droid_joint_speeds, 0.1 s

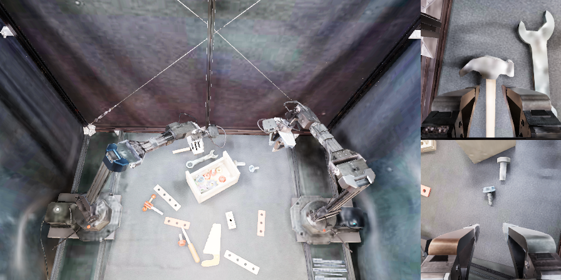R joints -73 5 15 26 82 -89, 287 -284 154, -29 36 -89, 95 20 -23, 30. L joints 40 39 -16 1 61 23, 342 61 21, 8 -7 -99, -96 -27 -6, 28. Camera -229 14 1244, 44 -2 -90, 1 -100 3

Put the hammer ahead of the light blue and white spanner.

[0.00, 0.00, 0.00, 0.00, 0.00, 0.00, 0.52, -0.01, -0.17, -0.10, 0.00, 0.30, 0.00, 0.53]
